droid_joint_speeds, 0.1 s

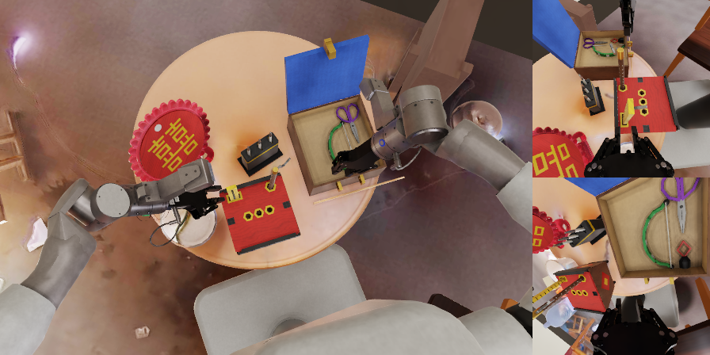R joints 8 50 -28 -96 134 50 -58, 323 -215 186, 1 43 -91, -33 -85 -40, 25. L joints -46 46 80 -86 -26 7 -45, 362 52 206, -5 -70 -71, -100 7 0, 18. Camera 141 28 1176, 22 -8 -97, -35 -94 0

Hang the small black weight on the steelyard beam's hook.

[0.65, -0.21, -0.48, 0.51, 0.19, 0.43, -0.73, 0.63, 0.00, 0.00, 0.00, 0.00, 0.00, 0.00, 0.00, 0.75]
